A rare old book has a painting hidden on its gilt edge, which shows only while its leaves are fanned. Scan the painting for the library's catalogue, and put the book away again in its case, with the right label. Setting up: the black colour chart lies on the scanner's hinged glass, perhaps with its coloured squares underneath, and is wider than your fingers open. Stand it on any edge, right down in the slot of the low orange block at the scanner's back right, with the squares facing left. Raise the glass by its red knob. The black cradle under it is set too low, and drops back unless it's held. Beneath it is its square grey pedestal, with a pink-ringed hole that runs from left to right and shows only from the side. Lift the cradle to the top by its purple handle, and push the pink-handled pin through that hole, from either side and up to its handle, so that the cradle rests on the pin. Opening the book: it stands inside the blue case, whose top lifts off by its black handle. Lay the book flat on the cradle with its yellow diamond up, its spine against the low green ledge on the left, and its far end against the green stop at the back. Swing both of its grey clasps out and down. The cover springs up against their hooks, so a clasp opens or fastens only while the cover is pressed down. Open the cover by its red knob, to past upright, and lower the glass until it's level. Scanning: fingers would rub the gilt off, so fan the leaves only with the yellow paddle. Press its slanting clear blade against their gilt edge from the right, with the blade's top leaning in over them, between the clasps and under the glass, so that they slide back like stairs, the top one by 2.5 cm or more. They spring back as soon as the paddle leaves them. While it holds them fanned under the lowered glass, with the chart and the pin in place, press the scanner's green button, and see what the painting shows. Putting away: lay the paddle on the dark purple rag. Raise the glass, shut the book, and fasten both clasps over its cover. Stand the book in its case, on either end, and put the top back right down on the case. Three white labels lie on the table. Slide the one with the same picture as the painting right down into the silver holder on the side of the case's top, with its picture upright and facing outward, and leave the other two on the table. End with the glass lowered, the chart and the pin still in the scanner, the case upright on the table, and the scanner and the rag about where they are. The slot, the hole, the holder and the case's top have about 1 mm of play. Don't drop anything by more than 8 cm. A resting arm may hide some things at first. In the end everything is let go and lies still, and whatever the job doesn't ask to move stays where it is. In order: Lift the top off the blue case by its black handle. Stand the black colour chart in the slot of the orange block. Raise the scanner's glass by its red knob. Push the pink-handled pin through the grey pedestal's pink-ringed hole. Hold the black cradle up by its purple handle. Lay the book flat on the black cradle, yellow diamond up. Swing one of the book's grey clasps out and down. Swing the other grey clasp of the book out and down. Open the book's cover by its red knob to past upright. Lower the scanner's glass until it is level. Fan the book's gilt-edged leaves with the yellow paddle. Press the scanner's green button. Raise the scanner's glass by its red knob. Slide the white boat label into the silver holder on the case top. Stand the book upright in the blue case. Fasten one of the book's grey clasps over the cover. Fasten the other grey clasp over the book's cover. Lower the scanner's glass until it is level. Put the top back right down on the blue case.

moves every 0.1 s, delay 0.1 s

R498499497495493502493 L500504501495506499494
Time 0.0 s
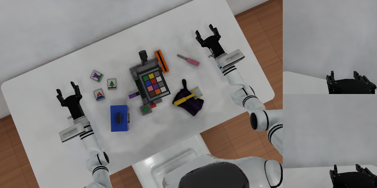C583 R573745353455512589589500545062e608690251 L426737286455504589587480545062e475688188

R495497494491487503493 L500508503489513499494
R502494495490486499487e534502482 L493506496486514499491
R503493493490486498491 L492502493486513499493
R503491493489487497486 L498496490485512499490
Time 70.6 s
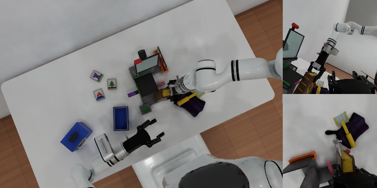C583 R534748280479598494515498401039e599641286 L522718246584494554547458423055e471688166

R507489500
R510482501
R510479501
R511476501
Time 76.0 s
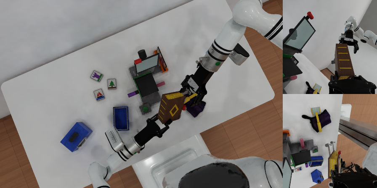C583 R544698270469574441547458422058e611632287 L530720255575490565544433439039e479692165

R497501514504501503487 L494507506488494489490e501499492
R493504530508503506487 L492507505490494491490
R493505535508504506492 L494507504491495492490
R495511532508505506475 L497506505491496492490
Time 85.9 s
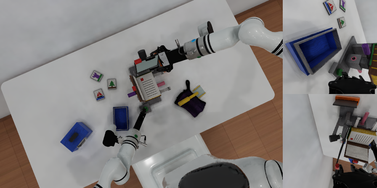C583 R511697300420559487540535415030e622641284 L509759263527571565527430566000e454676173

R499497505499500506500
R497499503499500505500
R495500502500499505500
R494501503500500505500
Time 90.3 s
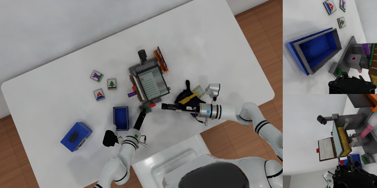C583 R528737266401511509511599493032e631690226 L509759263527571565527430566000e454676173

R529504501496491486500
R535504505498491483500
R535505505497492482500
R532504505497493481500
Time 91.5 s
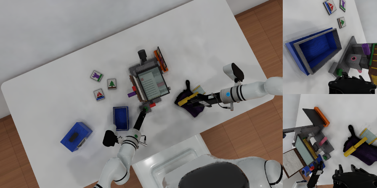C583 R559745269436576487575558470032e647646266 L509759263527571565527430566000e454676173

R503500513500506485500
R497497514501506487500
R493497514501507487500
R488496512501506488500
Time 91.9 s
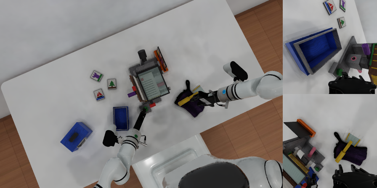C583 R562747272452587491581540457032e634632279 L509759263527571565527430566000e454676173

R494503507499509485500
R495505504498510485500
R492503502498509487500e482516507
R495504501498511487500e484520505
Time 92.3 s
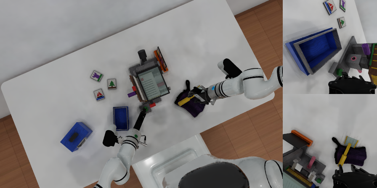C583 R558747276470595495578521442032e621631284 L509759263527571565527430566000e454676173

R499508498497513487500
R496507498497513488500
R491504500498512489500
R492504499498512488500e471519502
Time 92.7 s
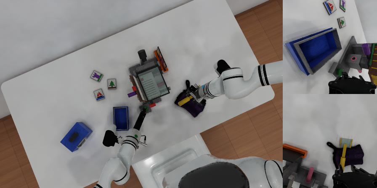C583 R559750276486599495568506427032e613637286 L509759263527571565527430566000e454676173

R491503498498513488500e472521500
R496507495497510492500
R497508496498505496500
R498507499500504497500
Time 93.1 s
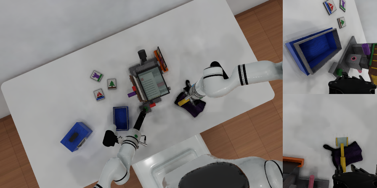C583 R556752275498600494556496417032e603643286 L509759263527571565527430566000e454676173

R498507499500503497500
R498507499500503497500e493513497
R499504499e497510498
R501502498
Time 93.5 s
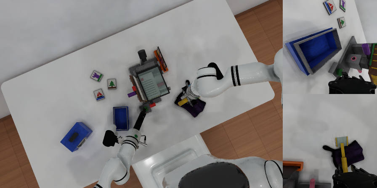C583 R555754275502600494551494414032e601646286 L509759263527571565527430566000e454676173

hold
hold
R504507502494499504500
R506513503489499508500
R509515506491503507500
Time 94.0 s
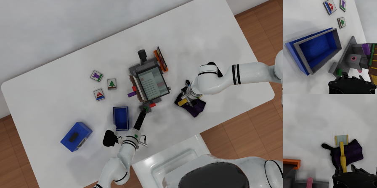C583 R556757275496599485555489417032e604649285 L509759263527571565527430566000e454676173

R507514504493503505500
R503512501496502503500
R500511499
R498510496
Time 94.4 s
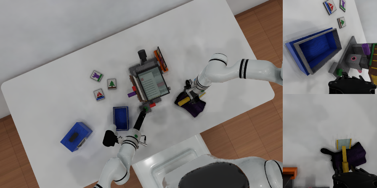C583 R557761276491597479553487416032e609653283 L509759263527571565527430566000e454676173

R499510497
R499506499500500500468
R499503500500500500468
R499501500500500500481
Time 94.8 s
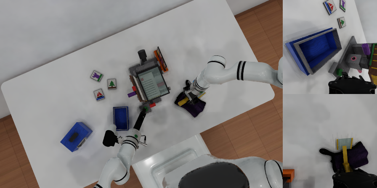C583 R557764275491597479552486416019e608655283 L509759263527571565527430566000e454676173

R500500500500500500483
R500500500500500500483
R500500500500500500483
R500489500
R500478500
R499471503
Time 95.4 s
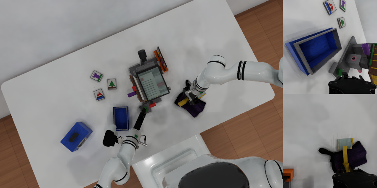C583 R557762274491597478552486416018e609654283 L509759263527571565527430566000e454676173

R500471504
R501483503
R501494503
R501499501
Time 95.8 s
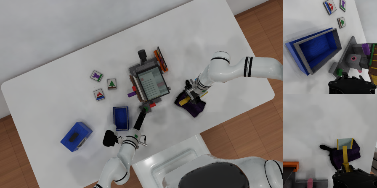C583 R557753275491597479552486416018e610648285 L509759263527571565527430566000e454676173

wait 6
R502492501500507498490
R504486502499515497490
R502490502497531494490
R501497502496545490490
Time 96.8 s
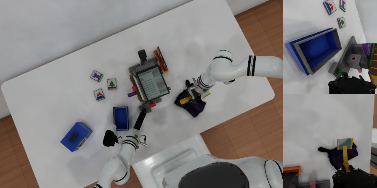C583 R558750275491597479526482405018e612646285 L509759263527571565527430566000e454676173

R500499500496547489490
R499499501496547490490
R499500500496547491490
R500500500496548490490e496490502
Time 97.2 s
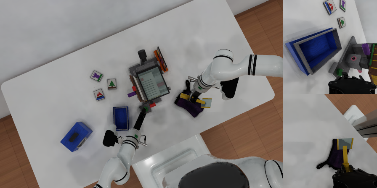C583 R558749275492597479461478411018e611644285 L509759263527571565527430566000e454676173

R500500500495548490490e495489503
R496498502496547491490
R498499502497547490490
R499500501496547490490
